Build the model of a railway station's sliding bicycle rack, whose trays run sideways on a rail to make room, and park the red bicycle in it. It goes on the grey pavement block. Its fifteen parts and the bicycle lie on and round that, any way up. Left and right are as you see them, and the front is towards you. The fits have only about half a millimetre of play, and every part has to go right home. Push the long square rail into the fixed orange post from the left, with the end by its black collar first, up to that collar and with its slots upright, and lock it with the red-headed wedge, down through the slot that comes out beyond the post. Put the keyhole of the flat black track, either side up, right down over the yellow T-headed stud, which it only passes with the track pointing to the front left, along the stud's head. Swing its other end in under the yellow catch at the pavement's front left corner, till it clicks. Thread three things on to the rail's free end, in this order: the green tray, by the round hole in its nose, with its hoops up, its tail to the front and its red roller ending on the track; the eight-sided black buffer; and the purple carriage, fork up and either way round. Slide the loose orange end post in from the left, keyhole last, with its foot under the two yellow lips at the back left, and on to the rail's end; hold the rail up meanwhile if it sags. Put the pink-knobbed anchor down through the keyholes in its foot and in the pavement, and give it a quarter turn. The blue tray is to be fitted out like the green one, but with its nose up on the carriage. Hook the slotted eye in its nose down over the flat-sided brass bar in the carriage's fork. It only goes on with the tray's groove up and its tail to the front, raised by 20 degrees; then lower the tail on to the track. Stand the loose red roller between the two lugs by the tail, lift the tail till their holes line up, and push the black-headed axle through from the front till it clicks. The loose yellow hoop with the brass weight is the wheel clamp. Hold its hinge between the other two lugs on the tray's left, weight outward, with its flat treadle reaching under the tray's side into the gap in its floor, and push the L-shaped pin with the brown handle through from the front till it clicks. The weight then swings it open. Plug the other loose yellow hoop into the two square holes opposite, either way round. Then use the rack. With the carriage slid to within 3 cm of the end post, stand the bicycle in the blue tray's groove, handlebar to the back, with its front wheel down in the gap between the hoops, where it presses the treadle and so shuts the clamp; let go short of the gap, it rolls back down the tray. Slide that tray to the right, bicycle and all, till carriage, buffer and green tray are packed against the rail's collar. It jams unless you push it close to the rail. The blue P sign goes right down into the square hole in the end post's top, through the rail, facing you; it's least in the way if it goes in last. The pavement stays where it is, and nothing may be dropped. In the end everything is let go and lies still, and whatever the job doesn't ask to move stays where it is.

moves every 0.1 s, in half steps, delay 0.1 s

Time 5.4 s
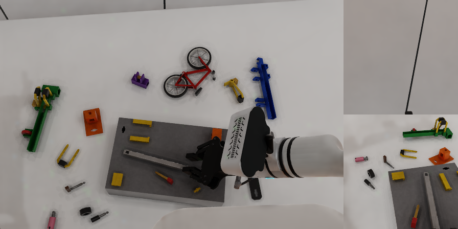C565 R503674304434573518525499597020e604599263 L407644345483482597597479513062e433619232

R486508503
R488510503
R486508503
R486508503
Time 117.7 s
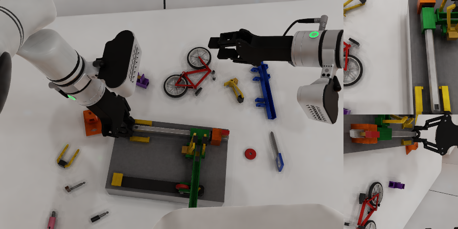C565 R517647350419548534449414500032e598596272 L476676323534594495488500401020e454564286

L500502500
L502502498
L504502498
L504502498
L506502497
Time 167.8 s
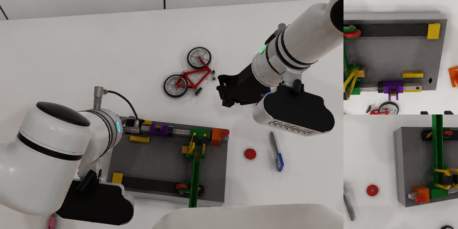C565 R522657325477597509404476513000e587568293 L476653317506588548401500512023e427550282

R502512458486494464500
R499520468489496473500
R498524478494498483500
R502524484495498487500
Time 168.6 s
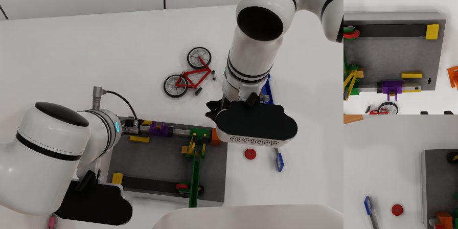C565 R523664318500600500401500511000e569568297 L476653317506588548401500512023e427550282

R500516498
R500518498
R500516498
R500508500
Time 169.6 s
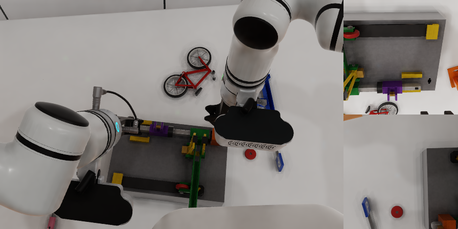C565 R523667318500600500401500511000e569570297 L476653317506588548401500512023e427550282

R500516498
R500514500
R500508500
R502506500
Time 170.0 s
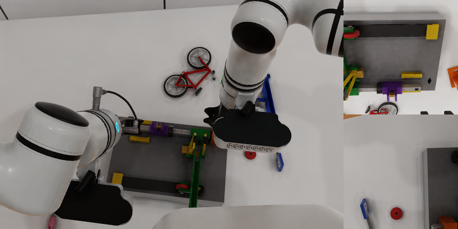C565 R523669317500600500401500511000e568571296 L476653317506588548401500512023e427550281

R502506500
R500506500
R500506500
R502506500
R502506500
R500506500
R500506500
R502506500
R502506500
R500506500
R502506500
R502480500 L480516516492492499507
R502454500 L459530532486482499507
R500442502 L448530541486476499500
R484460514505506509500 L450532535486478499500
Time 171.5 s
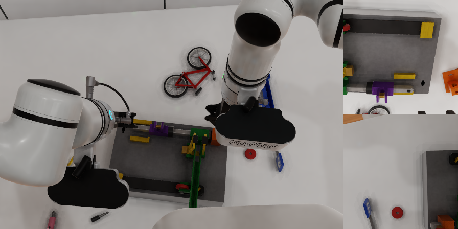C565 R523664317500600499401500511000e570569297 L471657320503591542400501505029e426550281

R471476523506510517500 L450534539484476498500
R473486523506510519500 L452532535486478501500
R471498525506510519500 L456534536486476501500
R465508529508512523500 L454540533484476500500
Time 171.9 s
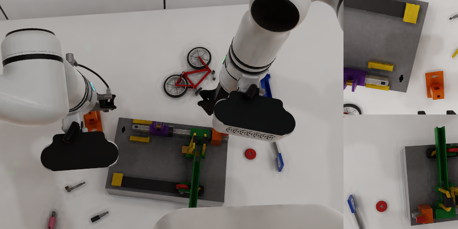C565 R517659321489599504402489517000e573567297 L461663328497594533400501491030e425552281

R465512529508512521500 L457536532486476499500
R459514530507514525500 L478520514492486499500
R446516537507516533500 L498508502
R444518536506516535500 L506504497
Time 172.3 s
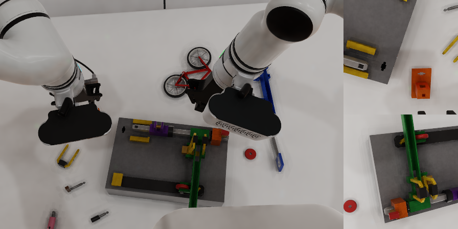C565 R506661329469594512409467525000e578574294 L454668333494597525402499479030e427557282

R446520539507516533500 L504502498
R444520538504516535500
R446520539502516534500
R470512519500510520500
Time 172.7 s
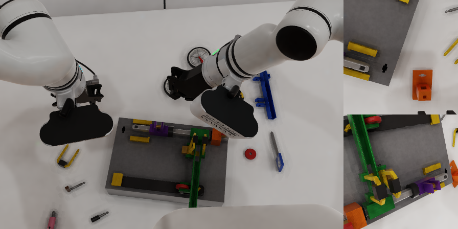C565 R495665338449583521423445532000e580583291 L454668333494597525402499479030e427557282

R472510515500508518500
R463508524502508524500
R466514523500510522500
R481510510499508512500
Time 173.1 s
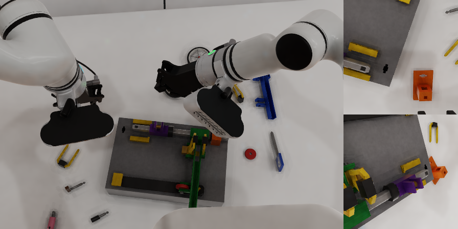C565 R489667342439575525433434535000e578590287 L454668333494597525402499479030e427557282

R483506508499504512500
R483504512501504512500
R485508511499506512500
R485504507499504510500
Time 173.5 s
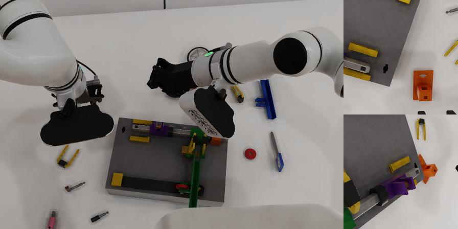C565 R485668344434570526439429536000e575594285 L454668333494597525402499479030e427557282

R489504509497506508500
R487504509499504508500
R487504507499502508500
R487504507499504508500
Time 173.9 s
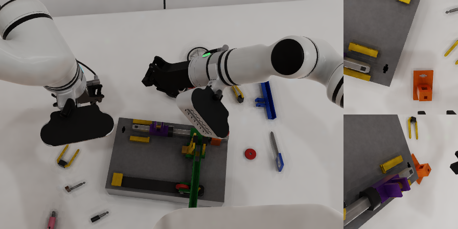C565 R483668346431567528444426537000e573596284 L454668333494597525402499479030e428557282

R494504503
hold
hold
hold
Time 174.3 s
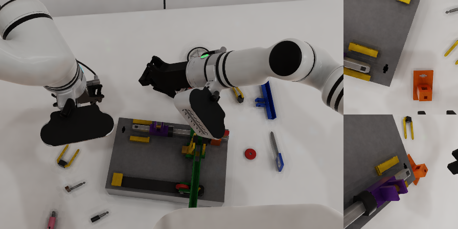C565 R482669346430565529446425538000e572597283 L454668333494597525402499479030e428559282

L500530498
L500554498
L499552492500500500500
L500542496
L498538502
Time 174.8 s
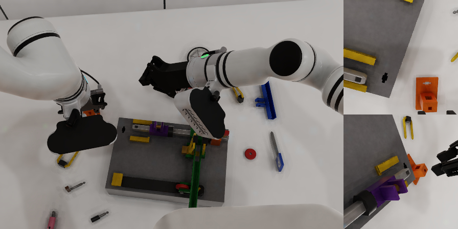C565 R482669346430565529446425539000e572598283 L455676333494596526402500479030e429563283

L498534500
L498524500
L498518500
L498516502
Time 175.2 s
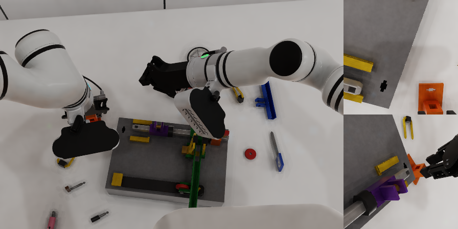C565 R482669346430565529446425539000e572598283 L455682333494596526402500479030e431568283

L498518502
L498518502
L498514502
L498512500500498500495
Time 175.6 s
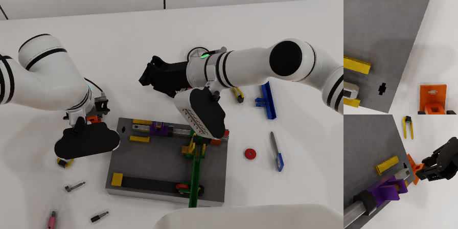C565 R482669346430565529446425539000e572598283 L454685334494596526402499479030e432570282

L498512500500498500495
L498508500500500500471
L498504500500500500473
L498502500500500500479
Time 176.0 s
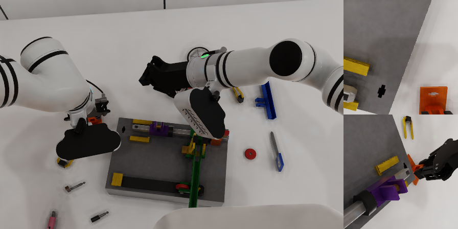C565 R482669346430565529446425539000e572598283 L454686334494596526402500478022e432571282

L498502500500500500479
L498502498500500500479
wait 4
L500470496498506502490
L502440496498514502490
L506436503498526502490
L506454503496534502490
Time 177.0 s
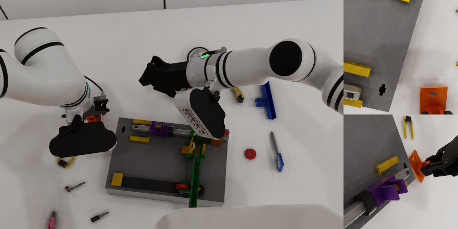C565 R482669346430565529446425539000e572598283 L455679333496597524400498490022e430567282

L508468497494534501490
L508472497494534501490
L511478495494536501490
L508480497496536502490
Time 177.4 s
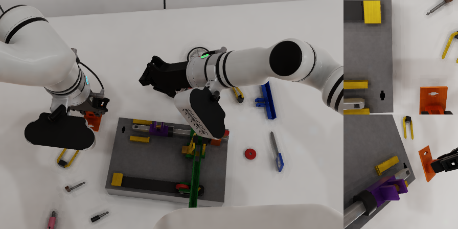C565 R482669346430565529446425539000e572598283 L457674331500598520401497515022e427563282

L508482497496536500490
L508484497496534500490
L506486497496534500490
L507486495496536500490
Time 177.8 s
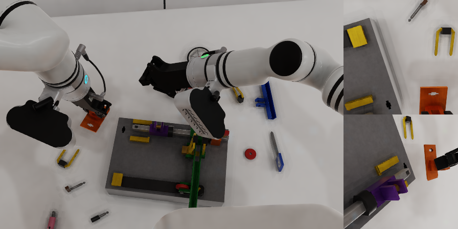C565 R482669346430565529446425539000e572598283 L460671330505599516410497543022e426562282

L507488495498534500490
L509488495498534498490
L509488495498536498490
L506488497498534498490
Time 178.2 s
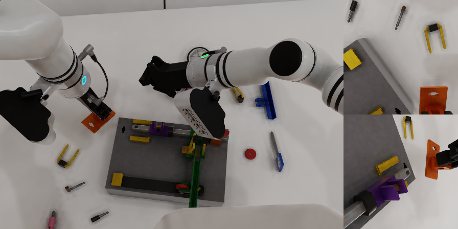C565 R482669346430565529446425539000e572598283 L462669329510599512426499567022e425563281

L506488497498534496490
L509490495498536496490
L509492493498536496490
L513492493498536496490
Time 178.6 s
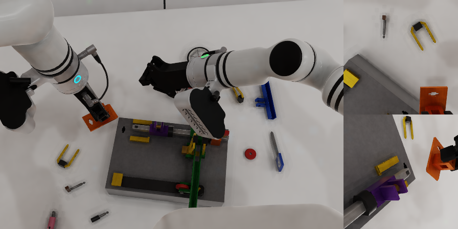C565 R482669346430565529446425539000e572598283 L464667327515599507451501587022e424564281

L511494491500534496490
L513494491501536494490
L511496491501536494490
L511498493501534494490
